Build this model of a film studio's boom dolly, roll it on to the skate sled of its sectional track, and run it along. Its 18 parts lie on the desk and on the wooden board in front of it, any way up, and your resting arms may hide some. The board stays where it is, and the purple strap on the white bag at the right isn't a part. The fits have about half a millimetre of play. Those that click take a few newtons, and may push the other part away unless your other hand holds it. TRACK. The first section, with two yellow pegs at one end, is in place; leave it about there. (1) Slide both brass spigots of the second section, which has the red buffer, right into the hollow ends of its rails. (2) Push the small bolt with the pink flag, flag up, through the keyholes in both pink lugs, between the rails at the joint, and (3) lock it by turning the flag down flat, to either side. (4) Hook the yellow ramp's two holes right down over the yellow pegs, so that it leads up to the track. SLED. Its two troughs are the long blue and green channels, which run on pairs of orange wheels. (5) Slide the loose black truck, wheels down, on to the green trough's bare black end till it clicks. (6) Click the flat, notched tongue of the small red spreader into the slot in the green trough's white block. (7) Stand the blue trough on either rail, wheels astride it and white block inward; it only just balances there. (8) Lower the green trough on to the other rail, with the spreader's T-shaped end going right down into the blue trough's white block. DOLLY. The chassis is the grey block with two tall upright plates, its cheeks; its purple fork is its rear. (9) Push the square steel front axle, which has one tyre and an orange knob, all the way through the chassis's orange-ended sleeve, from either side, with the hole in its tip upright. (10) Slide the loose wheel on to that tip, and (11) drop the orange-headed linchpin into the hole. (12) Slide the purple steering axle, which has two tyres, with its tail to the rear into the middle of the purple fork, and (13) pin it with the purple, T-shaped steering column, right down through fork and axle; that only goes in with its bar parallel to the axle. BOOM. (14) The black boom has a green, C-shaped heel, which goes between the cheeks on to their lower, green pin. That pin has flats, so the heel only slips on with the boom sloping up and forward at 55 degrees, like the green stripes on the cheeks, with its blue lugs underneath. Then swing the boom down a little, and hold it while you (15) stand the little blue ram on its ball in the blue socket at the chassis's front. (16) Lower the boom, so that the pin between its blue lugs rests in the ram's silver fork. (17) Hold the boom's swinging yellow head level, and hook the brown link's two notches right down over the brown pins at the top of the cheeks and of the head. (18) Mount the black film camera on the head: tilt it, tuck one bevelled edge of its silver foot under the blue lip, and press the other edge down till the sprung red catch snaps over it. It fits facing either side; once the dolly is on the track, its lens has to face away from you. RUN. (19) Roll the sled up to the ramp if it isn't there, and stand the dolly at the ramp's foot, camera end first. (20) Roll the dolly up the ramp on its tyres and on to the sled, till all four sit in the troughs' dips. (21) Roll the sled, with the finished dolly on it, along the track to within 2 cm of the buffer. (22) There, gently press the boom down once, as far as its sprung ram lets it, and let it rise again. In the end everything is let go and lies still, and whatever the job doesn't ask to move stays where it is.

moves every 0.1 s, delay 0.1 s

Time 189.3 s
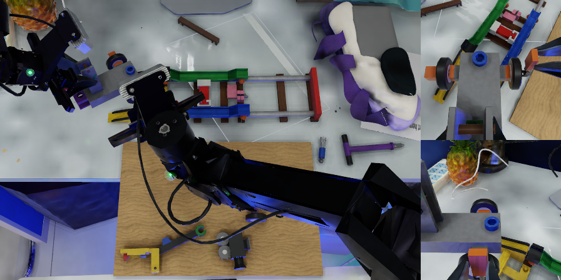C568 R469672342452529583586499550012 L451671347564571529549491413022

R497489501502500503490
R498492502
R499495501
R500496501
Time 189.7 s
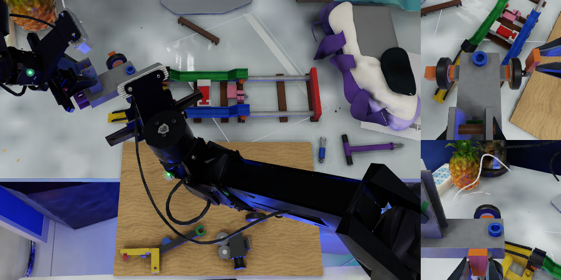C568 R468670342451527583586500550012 L451671347564571529549491413022

R501498501
R501498501
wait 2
R500500500
R500501499
R500504500
R501507500501501500490
